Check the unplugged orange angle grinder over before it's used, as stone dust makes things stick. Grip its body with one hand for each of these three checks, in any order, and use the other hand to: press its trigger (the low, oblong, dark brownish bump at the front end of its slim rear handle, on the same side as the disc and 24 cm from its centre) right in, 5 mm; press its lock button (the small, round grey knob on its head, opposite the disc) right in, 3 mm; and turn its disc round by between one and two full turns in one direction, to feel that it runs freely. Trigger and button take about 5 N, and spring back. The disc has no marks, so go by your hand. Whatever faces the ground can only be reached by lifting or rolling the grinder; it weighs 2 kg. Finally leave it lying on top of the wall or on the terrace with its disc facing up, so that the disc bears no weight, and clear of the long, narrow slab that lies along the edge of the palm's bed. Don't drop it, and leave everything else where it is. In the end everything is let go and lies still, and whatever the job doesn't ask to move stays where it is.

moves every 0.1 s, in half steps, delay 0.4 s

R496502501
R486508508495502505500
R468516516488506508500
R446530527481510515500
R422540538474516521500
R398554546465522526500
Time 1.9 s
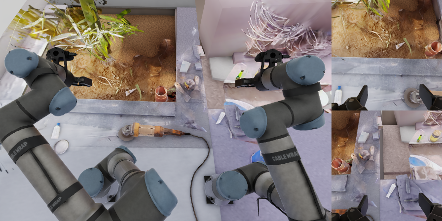C561 R591655369500586550600500500088 L409661370501589545600499501088

R375568550456528528500
R354580552448534529500
R336592551440540527500
R320604548432546526500
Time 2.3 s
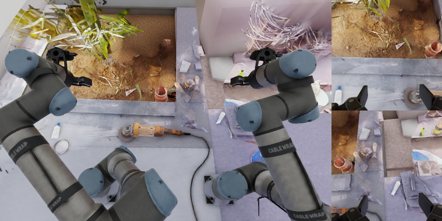C561 R584659372496590543600507495088 L409661370501589545600499501088

R307614541427552523500
R296624533420558515500
R290634522417562509500
R286640511413566500500
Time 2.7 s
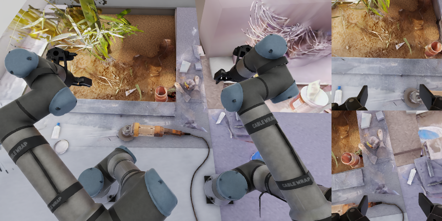C561 R567669379489597523596516478088 L409661370501589545600499501088

R284646500412570492500
R336614496433554489500
R337616488432556483500
R339620480431556477500
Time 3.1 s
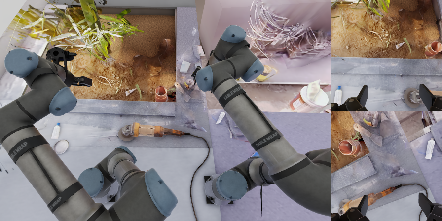C561 R542684383484599493587510451088 L409661370501589545600499501088

R329632470427560468500
R324640463424562461500
R327644455425562453500
R336642451430558450500
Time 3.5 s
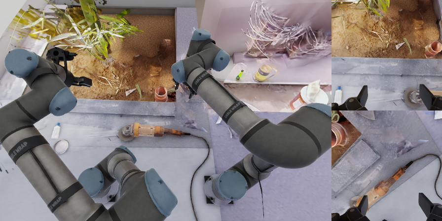C561 R521699382484593467572488431088 L409661370501589545600499501088

R351634448434554449500
R367626449443548449500
R385612452450542452500
R405598456457534457500
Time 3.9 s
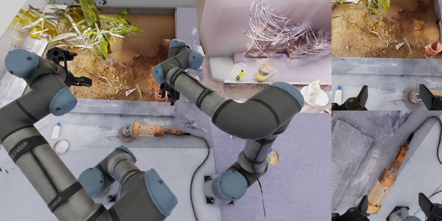C561 R500716378486581443548455425088 L409661370501589545600499501088

R423578463466526465500
R446558472477518473500
R465536481485512483500
R479522490492506490500
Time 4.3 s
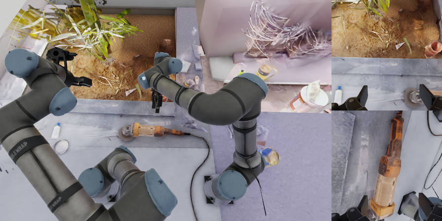C561 R486729372489569429525433430088 L409661370501589545600499501088

R489512496495504495500
R494506499
R496502499
hold
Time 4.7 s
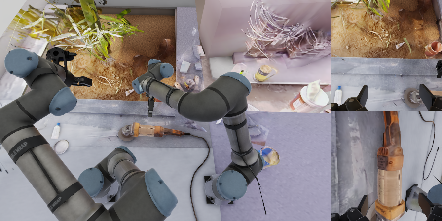C561 R479737369490562422509423437088 L409661370501589545600499501088

hold
L498524498496502497500
L493590493486508487500
L496682477473516472500
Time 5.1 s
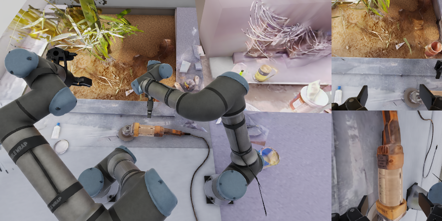C561 R478737368490561421508422438088 L409661370501589545600499501088

L509774451460526454500
L513740454465524459500
L543782425462528444500
L540708438474522456500
L576740410472526442500
L564676429480518454500
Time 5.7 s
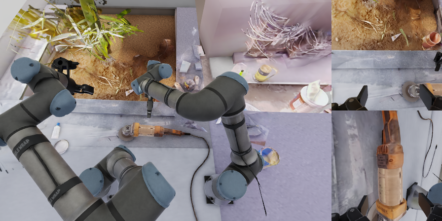C561 R478737368490561421508422438088 L408683367515593533599486494088

L601698405480520441500
L630692394484520434500
L612650411488516445500
L622628413492514444500
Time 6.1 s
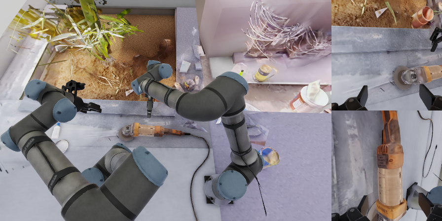C561 R478737368490561421508422438088 L414711358537591519593465487088

L602590432496510455500
L574560453498506467500
L548536470500502480500
L527518485500502490500
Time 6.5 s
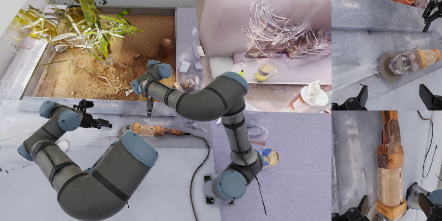C561 R478737368490561421508422438088 L427732347559580510581443484088

L514508492
L507504497
hold
hold
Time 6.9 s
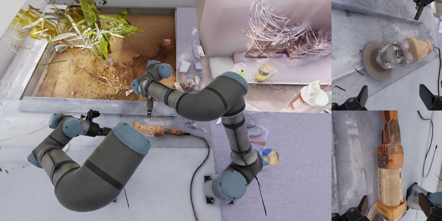C561 R478738368490561421508422438088 L435739342568573508573434482088

hold
hold
hold
R500508490
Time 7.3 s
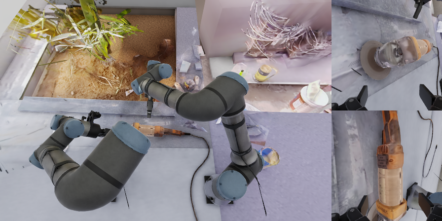C561 R478738368490561421508422438088 L436740341569572507571432482088

R500514480
R499522471
R498526465
R498522469
R496524467
R496524467
R496524467
R496524469
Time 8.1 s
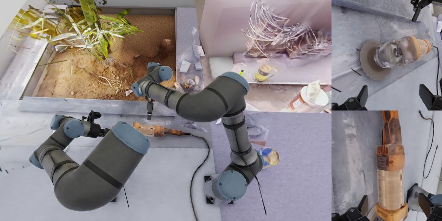C561 R478740365490561421508422438088 L436740341569572507571432482088

R497518475
R496516477
R496514479
R496514479
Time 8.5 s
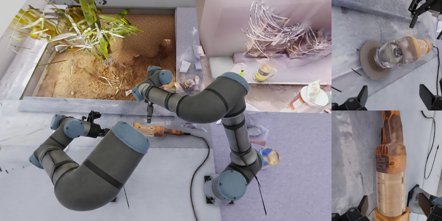C561 R478743361490561421508422438088 L436740341569572507572433482088

R496514479
R495514481
R497514481
R497512485
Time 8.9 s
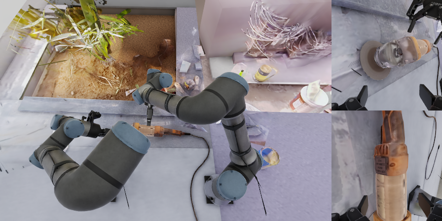C561 R478745359490561421508422438088 L436740341569572507572433482088

R497510485
R496510487
R496508487
R498508487
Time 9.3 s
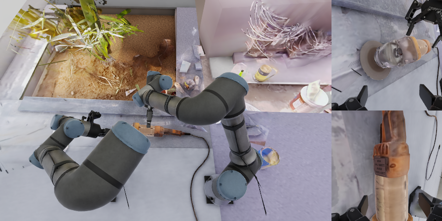C561 R477746357490561421508422438088 L436740341569572507572433482088

R498508489
R498506489
R498506491
R498506491
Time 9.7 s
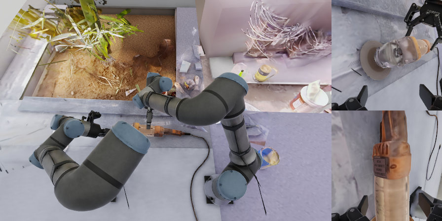C561 R477748355490561421508422438088 L436740341569572507572433482088

R498506491
R498506491
R498506491
R497504493
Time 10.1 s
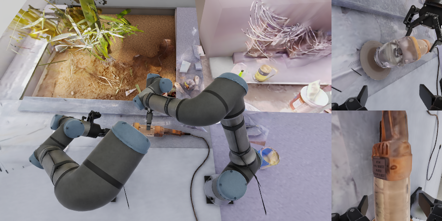C561 R477749354490561421508422438088 L436740341569572507572433482088

R497504493
R497504493
R497504493
R498506491
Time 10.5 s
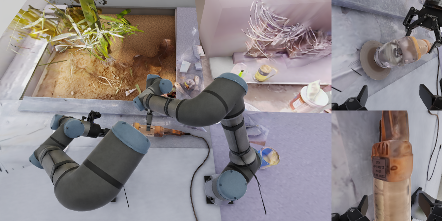C561 R477749353490561421508422438088 L436740341569572507572433482088

R499504494
R499502496500500498460
R498502498500500498460
R498500498500500498460
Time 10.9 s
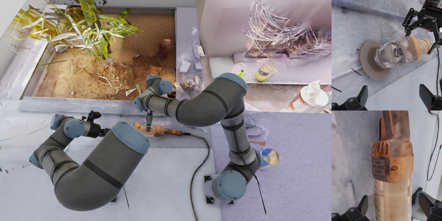C561 R477750352490561421508422438088 L436740341569572507572433482088

hold
R498500500500500500460
R498500500500500500460
R498500500500500500460
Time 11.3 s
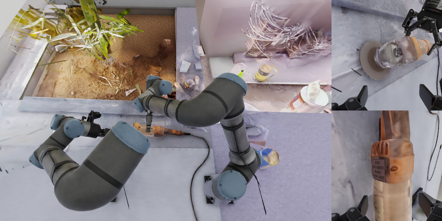C561 R477750352490561421508422438078 L436740341569572507572433482088

R498500500500500500460
hold
hold
hold
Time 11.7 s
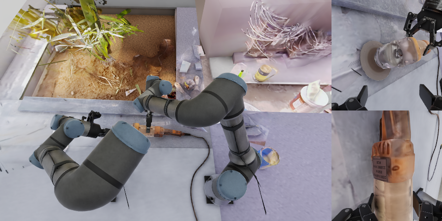C561 R477750352491561421507422438065 L436740341569572507572433482088

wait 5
R500498500
R500496500
R500488500
R500480500
R502480500516502501490
R502482502533504500490
R504484503547504499490
R506486503557506499490
R506484503564508498490
R505482505565508498490
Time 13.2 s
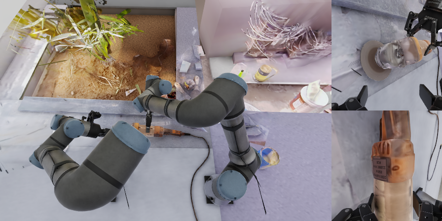C561 R476749352490563423507424436065 L436740341569572507572433482088

R505480505567508498490
R503480505567508500490
R503480505567508500490
R503482507567508500490
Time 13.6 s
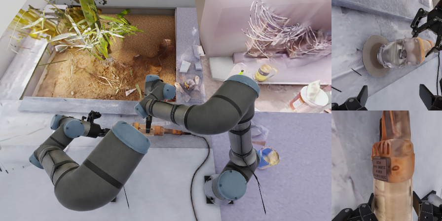C561 R477747352490578438505438422065 L436740341569572507572433482088

R503484507567508500490
R505486507567510500490
R505488507567510500490
R505490507567510500490
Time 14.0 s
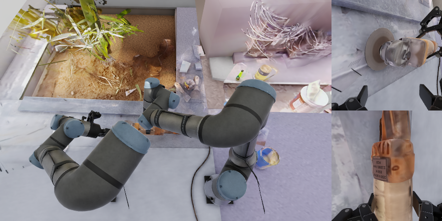C561 R478745352489593465502465406065 L436740341569572507572433482088

R503494507567508500490
R502496509567508500490
R502498509567508500490
R502500509569508501490
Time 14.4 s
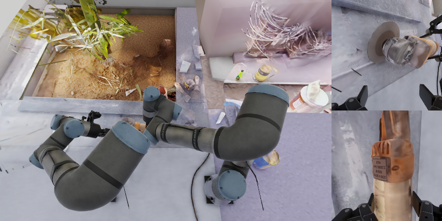C561 R478745353489599492499492400065 L436740341569572507572433482088

R502502509565508500490
R503504507559508501490
R503504507553506502490
R501502506538504501490
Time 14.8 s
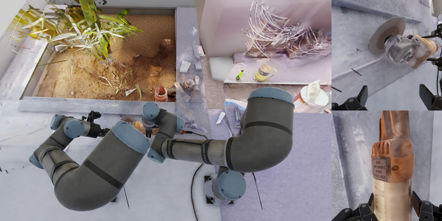C561 R479745353490598520496519402065 L436740341569572507572433482088

R501502506532504502490
R501504506528504501490
R503504505526504501490
R503504505526504501490
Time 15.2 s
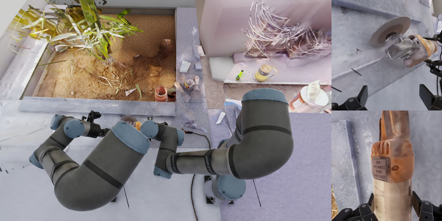C561 R479746354491590542494542409065 L436740341569572507572433482088

R503504505524504500490
R501504504522502500490
R501504504520502500490
R501504504520502500490
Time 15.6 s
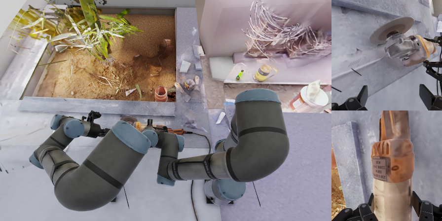C561 R479747354492586551492550414065 L436740341569572507572433482088

R501504504520502500490
R501504504520502500490
R501504506520502500490
R501502506520502502490
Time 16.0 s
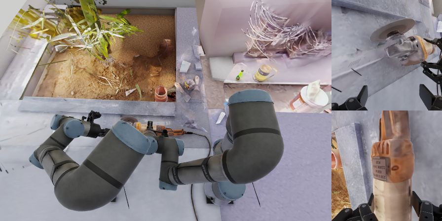C561 R479748354493581559492558419065 L436740341569572507572433482088

R501502506520504502490
R501502504518502501490
R501500504514502501490
R501500504510502500490
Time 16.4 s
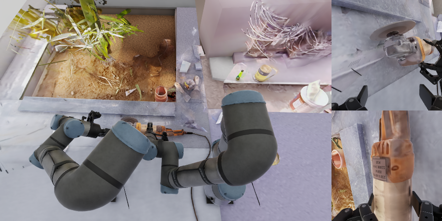C561 R480748354493577564492563423065 L436740341569572507572433482088

R501498504506502501490
R501496504
R501496504
R502496502
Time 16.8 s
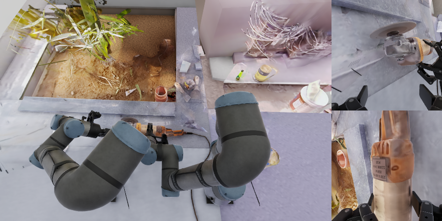C561 R480749354494572569491569428065 L436740341569572507572433482088

hold
hold
hold
hold
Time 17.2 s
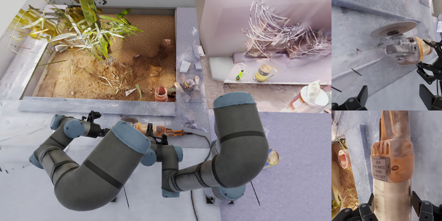C561 R480749355494571570490569429065 L436740341569572507572433482088

hold
R500502500
R500504500
R500508500
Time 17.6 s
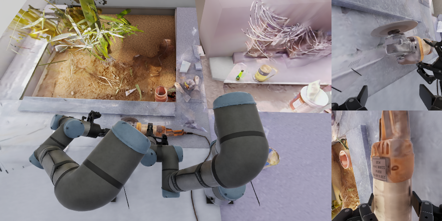C561 R480749355494571571490570429065 L436740341569572507572433482088

R500508500
R500512500
R500512500
R500510500
R500510500
R502510500
R502510500
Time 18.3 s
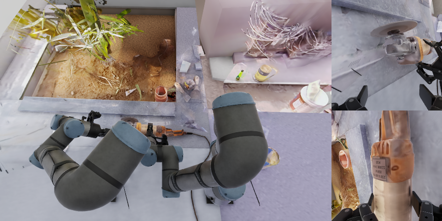C561 R480749355494571570490570429065 L436740341569572507572433482088

R502510500
R502510500
R500510500
R500508500500500498514
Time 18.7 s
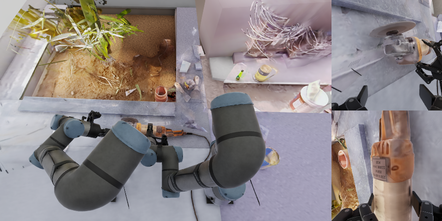C561 R480750355494571570490570429065 L436740341569572507572433482088

R500506500500500498511
R500504500500500498511
R500502500500500500511
R500502500500500500511
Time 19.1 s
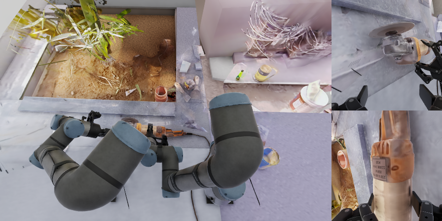C561 R480751355494571570490570429065 L436740341569572507572433482088

R502504500
R502504498
R502504498
R502504498
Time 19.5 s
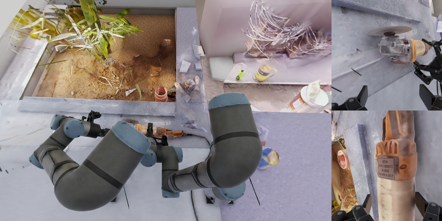C561 R480751355494570571490570429076 L436740341569572507572433482088

R502504498
R502502500
hold
hold
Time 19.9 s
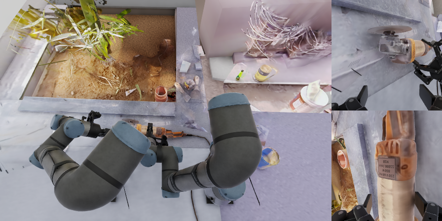C561 R479751355494570571490570429076 L436740341569572507572433482088

hold
hold
hold
hold
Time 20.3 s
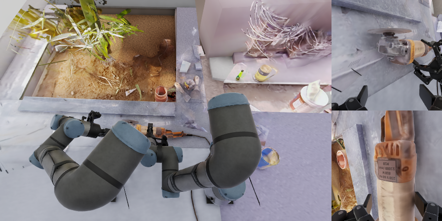C561 R480752355494571570490570429076 L436740341569572507572433482088

R500498502500500500512
R502498502500500500512
R501488492500500500512
R501478482500500500512
R501468472486498501505
R501462464469496500500
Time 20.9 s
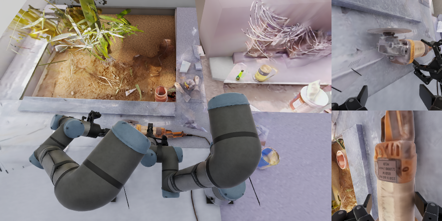C561 R480752355494571570490570429076 L436740341569572507572433482088

R500466467453494499500
R499468473443494499500
R497470481439494501500
R496472487437494500500
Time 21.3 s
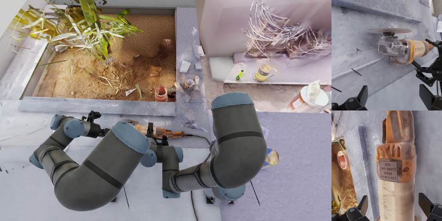C561 R480750353494573568491568427088 L436740341569572507572433482088

R495478493437494500500
R496482499435492500500
R495486505435492502500
R496488511435492502500
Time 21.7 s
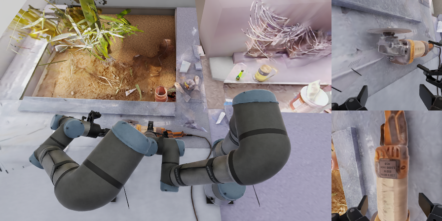C561 R481746350494587549493549413088 L436740341569572507572433482088

R495490513435494502500
R497490516435494500500
R495492513451496501500
R497492514453496501500
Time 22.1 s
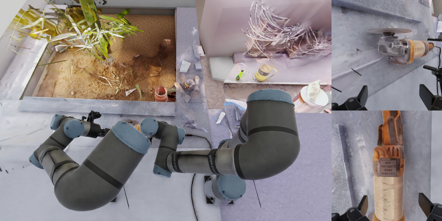C561 R481745350493597524496523403088 L436740341569572507572433482088

R497494514457496502500
R497496514459496500500
R497496514459496500500
R496498511461496501500
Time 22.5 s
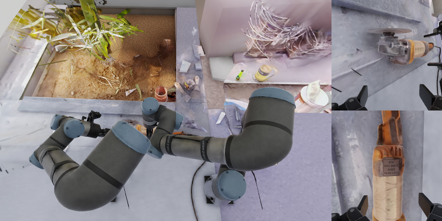C561 R481744351493600499498499400088 L436740341569572507572433482088

R496498511464496499500
R496498509467496500500
R496498509471496501500
R496500509473498501500
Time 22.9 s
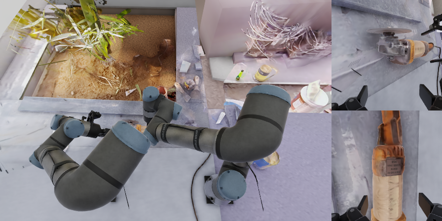C561 R481744353493598482499482402088 L436740341569572507572433482088

R499500508476498500500
R499500508478498500500
R499500508478498500500
R497500507480498500500
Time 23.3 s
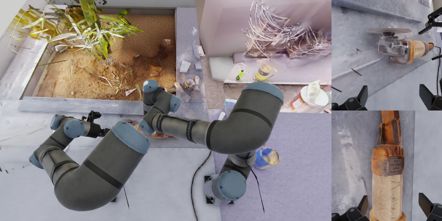C561 R480744354494595468501468405088 L436740341569572507572433482088

R497500507480498500500
R497500507480498500500
R497500507480498500500
R497500507480498500500
